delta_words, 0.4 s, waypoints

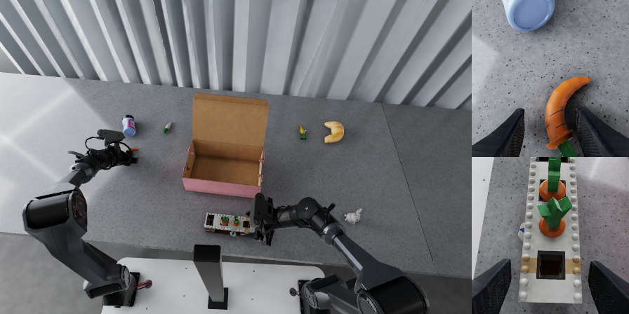R 66 783 275, -67 74 9, 11 -1 99, 64. L -396 816 554, 0 76 65, 99 10 -12, 43. Camera 834, 2 83 56, 100 -3 0

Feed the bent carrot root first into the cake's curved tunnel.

R right 3 down 8 near 2 tipnear 1 tipright 1 close 1 L right 1 down 6 tipnear 1 close 18
